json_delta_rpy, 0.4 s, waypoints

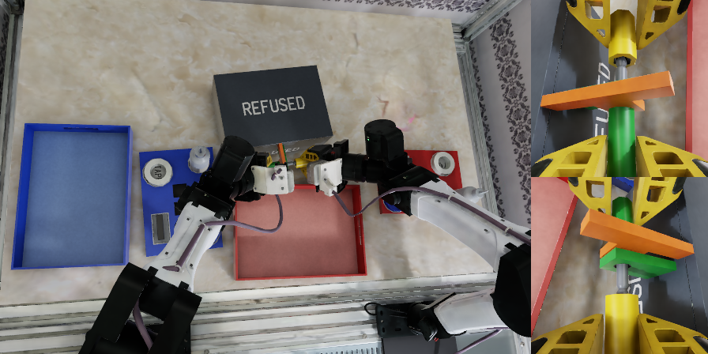R 354 -48 72, 26 74 -62, 85 12 50, 19. L 344 38 70, 38 -68 -62, -90 -12 -41, 15. Camera 153 202 860, 20 -19 -96, -5 -98 19

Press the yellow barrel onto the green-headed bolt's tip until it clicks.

{"right": {"position": {"x": 0.4, "y": 5.4, "z": -1.1}, "rotation": {"roll": 0.9, "pitch": 0.4, "yaw": 0.2}, "grip": 0.00}, "left": {"position": {"x": 0.0, "y": 0.0, "z": 0.1}, "rotation": {"roll": 0.1, "pitch": 0.1, "yaw": 0.0}, "grip": 0.00}}
